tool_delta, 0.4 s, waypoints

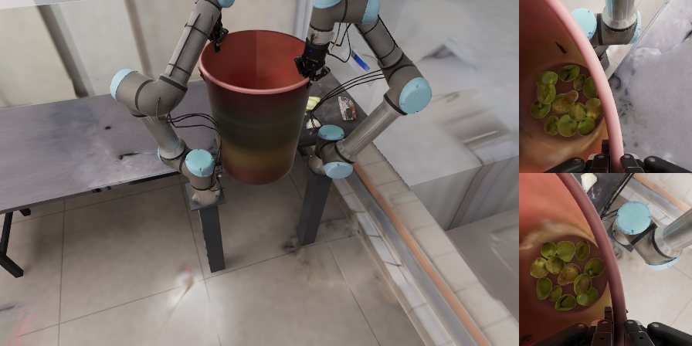R 187 685 1033, -6 100 4, 82 8 -57, 8. L -159 688 1276, 6 100 -4, -82 8 57, 8. Camera 1251, 2 75 66, 100 -2 0

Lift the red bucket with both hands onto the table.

R595342529500498474492 L502650505500499474492
